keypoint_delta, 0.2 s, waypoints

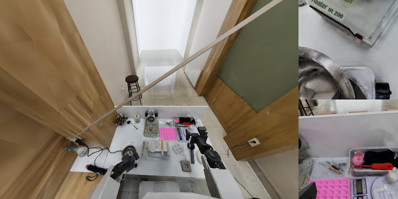R 300 621 287, -1 38 92, 100 3 0, 89. L -168 836 152, 31 83 46, 53 25 -81, 13. Base. Camera 978, -3 70 71, 100 4 0

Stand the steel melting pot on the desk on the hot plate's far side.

R500500500 L477493547494495514508502492 B500500500
